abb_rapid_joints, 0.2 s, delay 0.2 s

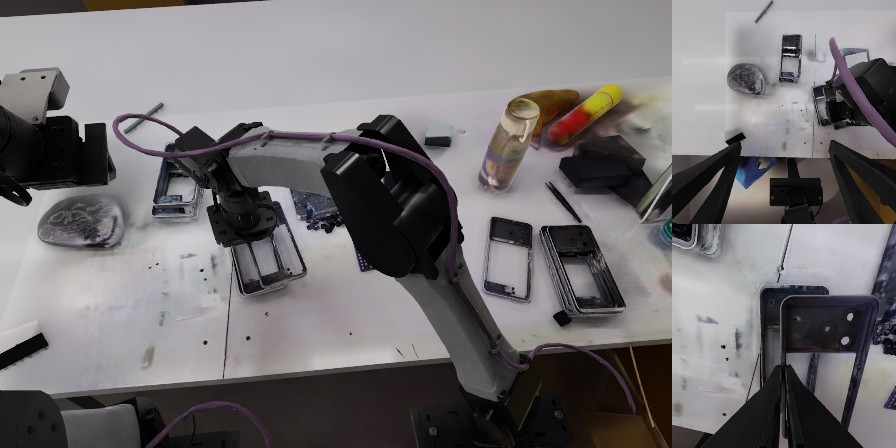R joints 46 129 103 -53 5 31, 341 106 61, 19 7 -98, 26 -97 -2, 4. L joints 13 74 91 -80 6 11, 270 273 320, 47 0 -88, 1 -100 0, 90. Camera -120 1 702, 59 -7 -80, -12 -99 0
T_ROB_R: MoveAbsJ [46.0,129.4,102.7,-52.8,4.9,31.0], vmax, fine, tool0;
T_ROB_R: g_MoveTo 4.4;
T_ROB_L: MoveAbsJ [12.6,73.6,90.9,-79.9,5.7,10.7], vmax, fine, tool0;
T_ROB_L: g_MoveTo 89.6;

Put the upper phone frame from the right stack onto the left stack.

T_ROB_R: MoveAbsJ [47.6,132.4,108.0,-56.6,6.4,34.0], vmax, fine, tool0;
T_ROB_R: g_MoveTo 0.0;
